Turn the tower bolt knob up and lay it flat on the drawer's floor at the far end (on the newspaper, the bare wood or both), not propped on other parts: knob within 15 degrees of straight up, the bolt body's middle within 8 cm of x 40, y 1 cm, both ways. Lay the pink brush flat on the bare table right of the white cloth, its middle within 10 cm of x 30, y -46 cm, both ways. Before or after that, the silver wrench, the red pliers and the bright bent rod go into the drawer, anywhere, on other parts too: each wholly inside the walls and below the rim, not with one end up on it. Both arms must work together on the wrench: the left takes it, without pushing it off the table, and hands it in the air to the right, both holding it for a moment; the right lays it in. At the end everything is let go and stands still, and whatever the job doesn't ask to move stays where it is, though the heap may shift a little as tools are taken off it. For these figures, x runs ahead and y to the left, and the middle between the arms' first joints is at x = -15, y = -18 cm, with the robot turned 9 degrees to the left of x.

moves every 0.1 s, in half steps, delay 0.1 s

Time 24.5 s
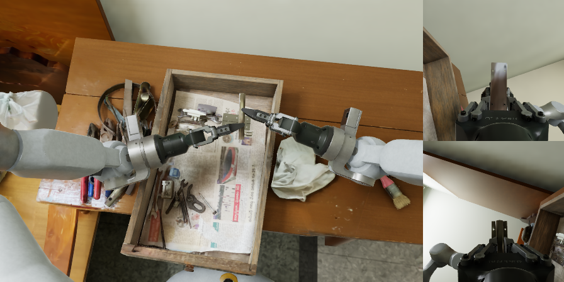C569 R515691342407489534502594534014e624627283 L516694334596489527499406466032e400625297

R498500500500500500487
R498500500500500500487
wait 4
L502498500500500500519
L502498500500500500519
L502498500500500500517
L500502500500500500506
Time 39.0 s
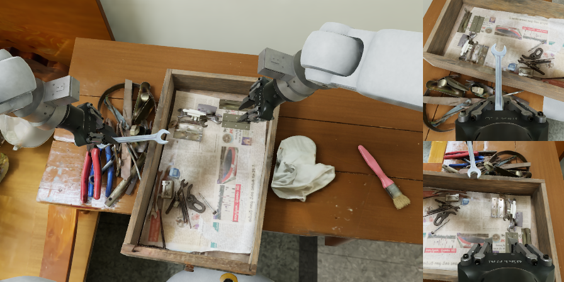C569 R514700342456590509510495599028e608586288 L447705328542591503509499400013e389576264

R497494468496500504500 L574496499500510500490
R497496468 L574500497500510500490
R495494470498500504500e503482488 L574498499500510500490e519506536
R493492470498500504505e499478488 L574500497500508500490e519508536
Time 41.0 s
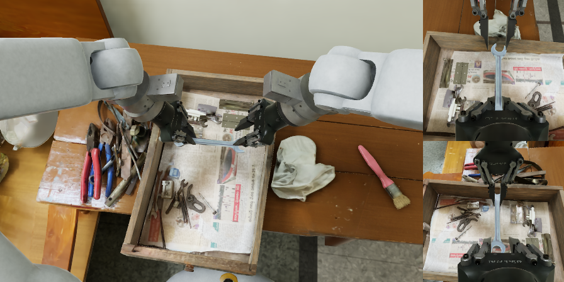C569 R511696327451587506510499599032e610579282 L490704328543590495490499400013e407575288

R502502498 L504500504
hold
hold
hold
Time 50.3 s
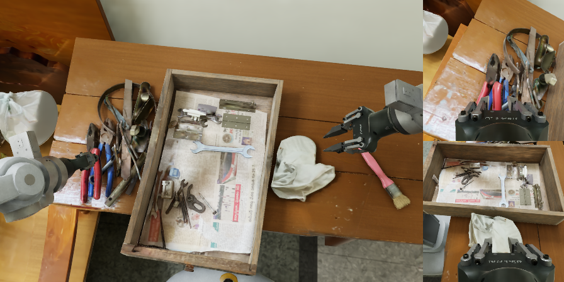C569 R561698324450586505510500600029e639589254 L424727325512588547594474524035e374593243

L504540526
L500532520
L499516510500498500465
L498506504500498500465
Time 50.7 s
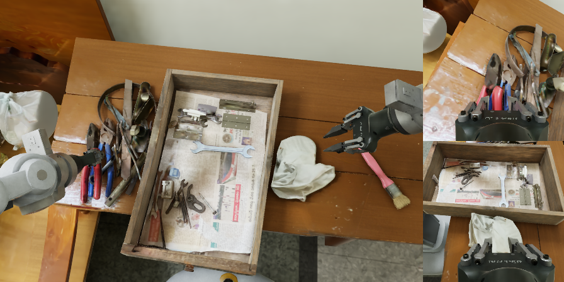C569 R561698324450586505510500600029e639589254 L425734329511587547593474525030e372604244

L500500502500500500475
L500500502500500500479
L500500500500500500479
L500500500500500500479
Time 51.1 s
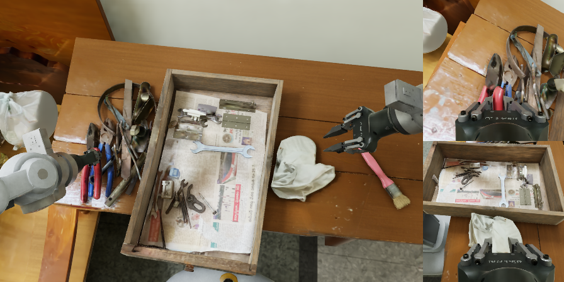C569 R561698324450586505510500600029e639589254 L425734330511588547593474526022e372605244

L500484500
L500468500
L506440501
L514420503
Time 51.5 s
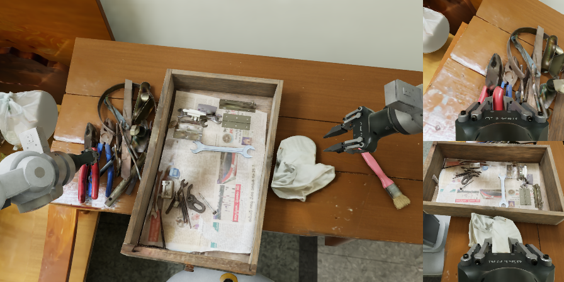C569 R561698324450586505510500600029e639589254 L424731329510588546593475527022e372601244

L516412505
L518414502
L514434501e521440484
L512450501e517454488
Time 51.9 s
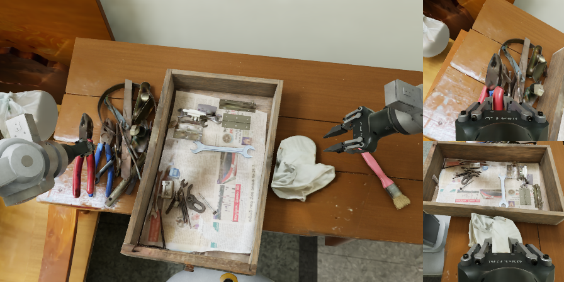C569 R561698324450586505510500600029e639589254 L426715329511588547593475527022e376588240

L508476499
L506490501
L502496502
L502496502
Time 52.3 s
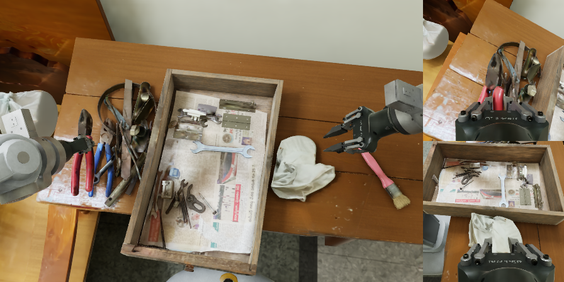C569 R561698324450586505510500600029e639589254 L427711329511588547593475526022e377584239

L502496502
L502496502
L502496502
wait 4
L520498494
L541498488500502502490
L565498482498504504490
L572496477498506504490
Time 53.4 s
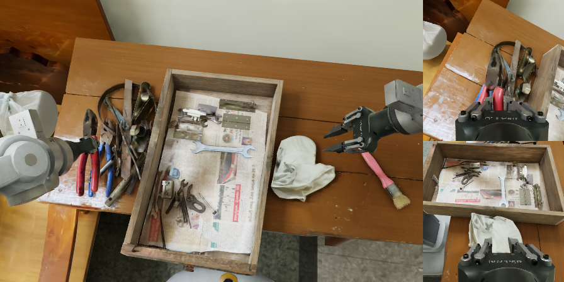C569 R561698324450586505510500600029e639589254 L432710328510588547594476526022e377586240

L576494479500506504490
L572496477500504504490
L576496477498504502490
L576494479498506504490
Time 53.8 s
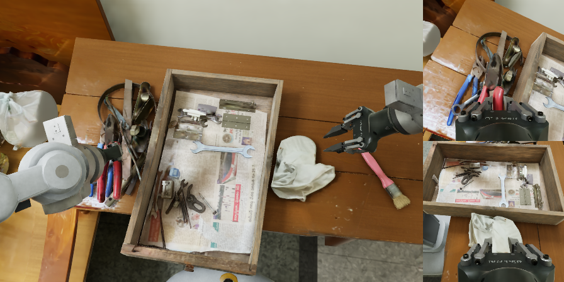C569 R561698324450586505510500600029e639589254 L445709324507589546595480523022e373600244

L553496487
L555496487500504500490
L557498485501504506490
L582494479
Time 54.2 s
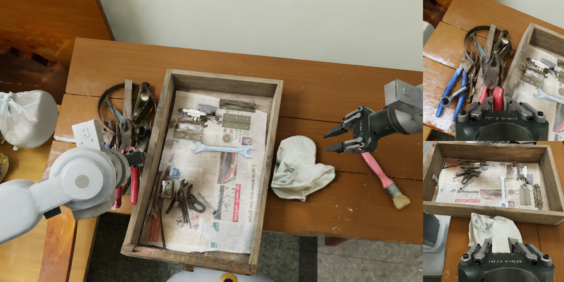C569 R561698324450586505510500600029e639589254 L456709321505589545596484521022e372629246

L553494487
L551498485500504502490
L557500485499504508490e531498600
L580500477498508504490e531438644
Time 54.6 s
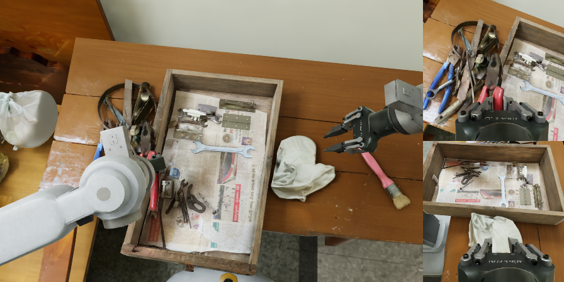C569 R561698324450586505510500600029e639589254 L468708318505589545597485519022e379652254

L543498488501504506490e520430607
L547502484499504506490e537422617
L562504480499506506490
L569504482501508508490
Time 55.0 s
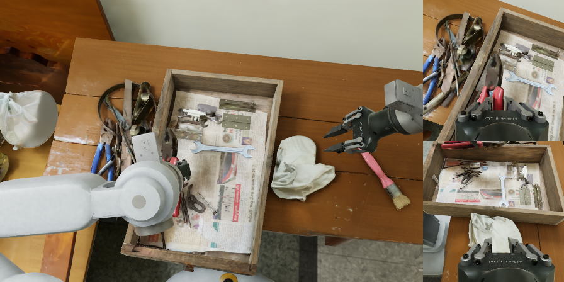C569 R561698324450586505510500600029e639589254 L480708314504590544598487517022e386640277

L539504488501504506490e562432591
L537502491501504506490e571440580
L555504485501504506490
L571502484501506508490
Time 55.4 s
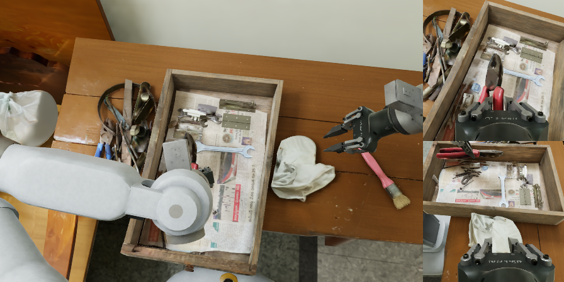C569 R561698324450586505510500600029e639589254 L491709311503590544599490514022e401627297

L541504490499502506490e586446559
L538512497501502506490
L549524490501502506490
L565530482501504506490
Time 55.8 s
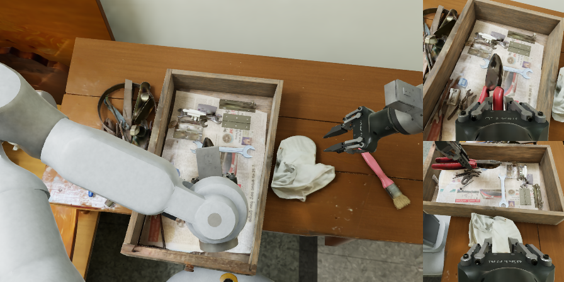C569 R561698324450586505510500600029e639589254 L502710308501590543599494512022e419620310

L535520491e575478527
L522534496501502506490
L526554498501504506490
L533568491499504506490
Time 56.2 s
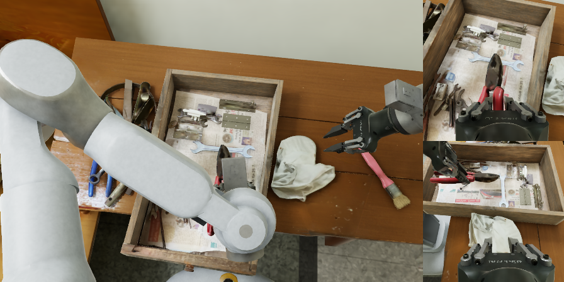C569 R561698324450586505510500600029e639589254 L510716305499590543600497509022e435619316

L518544494e549504510
L508546499e535504505
L502560504
L498550500
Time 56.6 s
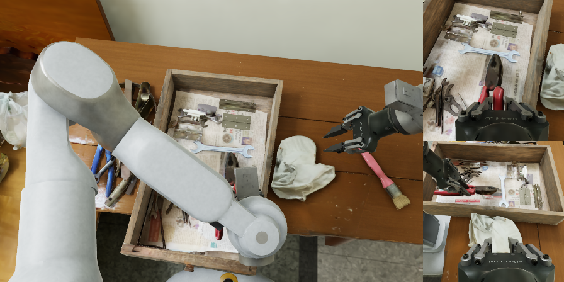C569 R561698324450586505510500600029e639589254 L515727304498590543600498508022e444623318

L498534500
L502528502
L498522498500502502514
L498510500500502502514
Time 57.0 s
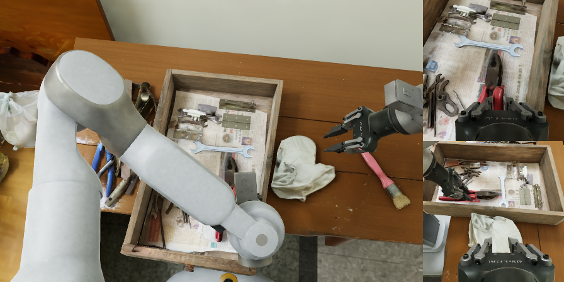C569 R561698324450586505510500600029e639589254 L515734304498590543600499508022e446627317

L498504500500500500512
hold
L498504498
L498504496
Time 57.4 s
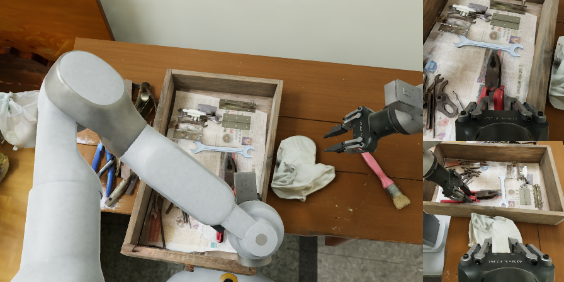C569 R561698324450586505510500600029e639589254 L515734305498590543600499508034e446628317

L500502498
L498486500
L496470500
L494442501
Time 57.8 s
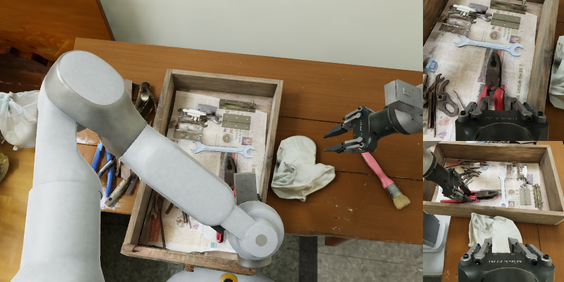C569 R561698324450586505510500600029e639589254 L514733305498590543600499508034e446626317

L492424501
L494416503
L494418503
L496436500
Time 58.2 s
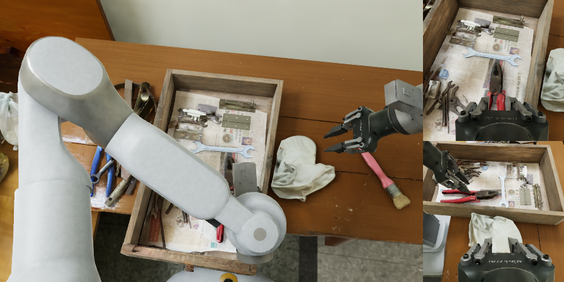C569 R561698324450586505510500600029e639589254 L512718305497590543600499508034e442618317

L498454500
L498478500e498472498
L498492502e502480500
hold
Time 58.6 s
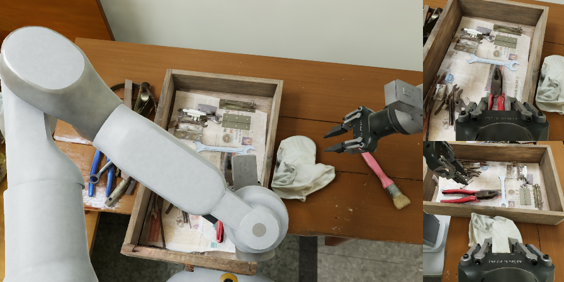C569 R561698324450586505510500600029e639589254 L512711305498590543600499508034e439612316

hold
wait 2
L480500502498498498500
L460500504495496494500
L438500506495496492500
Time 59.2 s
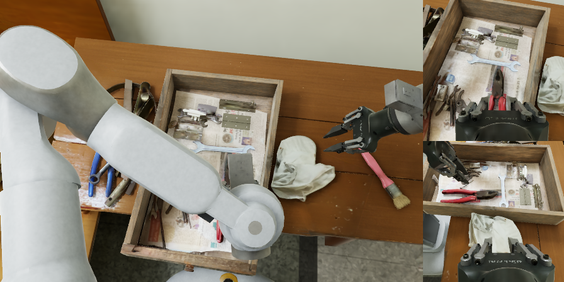C569 R561698324450586505510500600029e639589254 L510711306499591542600498509034e435612315

L430502504495496490500
L432502504495494490500
L432500504495494490493
L430498508495494488493
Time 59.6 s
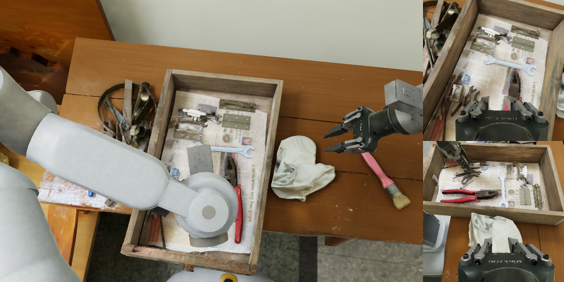C569 R561698324450586505510500600029e639589254 L496711307503592539599491513033e412612305

L426500507495494488495e372516391
L454500504497496494500e423516429
L456502500495496494500
L442500507495496490500
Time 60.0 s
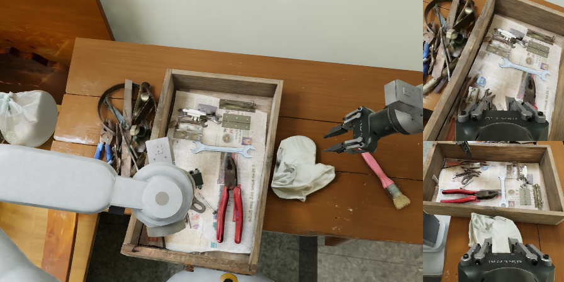C569 R561698324450586505510500600029e639589254 L484711309508593536598485517028e391614287

L425500511495492488500
L454500506497496492500
L456500506497494492493
L441500509495494490493
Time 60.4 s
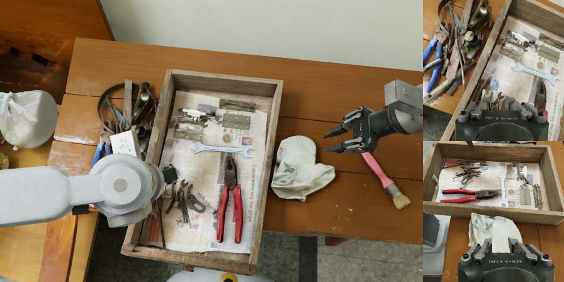C569 R561698324450586505510500600029e639589254 L473711310513593533596479520027e377617266

L423502515493490489495
L451500512497494492500
L451502512497494492500
L441502511495494490500
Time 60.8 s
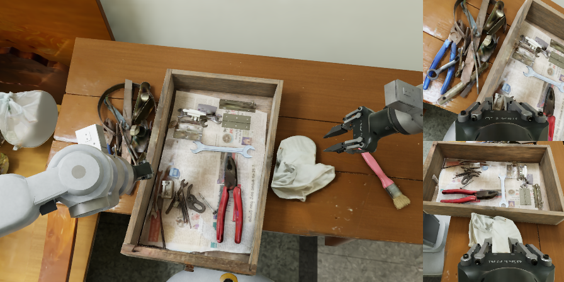C569 R561698324450586505510500600029e639589254 L462711311518593530593474525022e371620244

L423504517495490488500
L451502512497494492500
L467520515497494494495e499488486
L481532516495494492495e499482506
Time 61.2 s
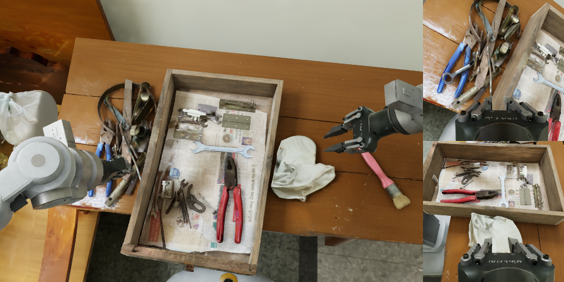C569 R561698324450586505510500600029e639589254 L452712313524593529590468529021e369623230

L473540514493494495500
L479532514495496494500
L483526510
L491522507498498498500
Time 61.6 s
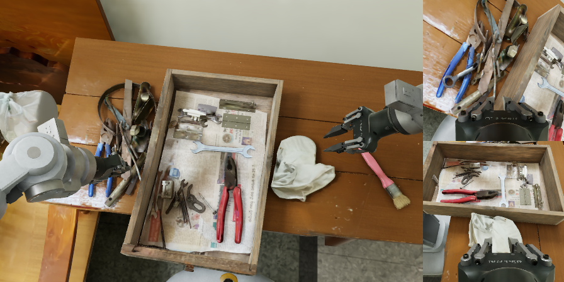C569 R561698324450586505510500600029e639589254 L449719316528592527587464533017e369621231

L498518504
L498516504498498498500
L500514504
L500514502
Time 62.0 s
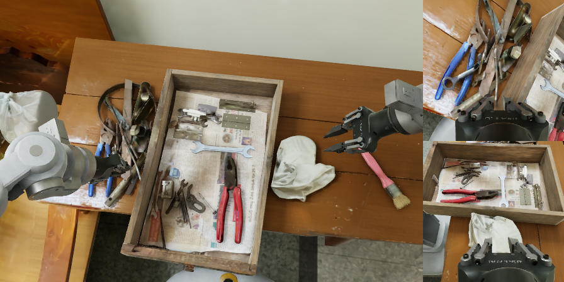C569 R561698324450586505510500600029e639589254 L449722317529592526586463534017e369621233

L500514502500498498500
L500512502
L498510502
L498504502
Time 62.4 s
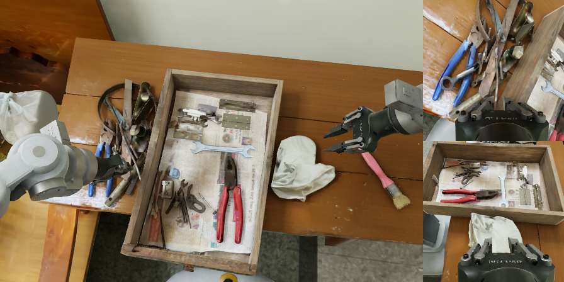C569 R561698324450586505510500600029e639589254 L449724317530592526586462535017e369621235

L496502500
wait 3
L502520504
L507538507498498500500
L511548507
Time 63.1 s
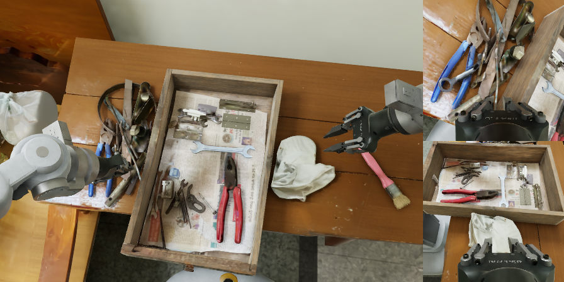C569 R561698324450586505510500600029e639589254 L450726318530592526586462535017e370620237

L511548509
L509542507
L507536507
L502520504500500500483
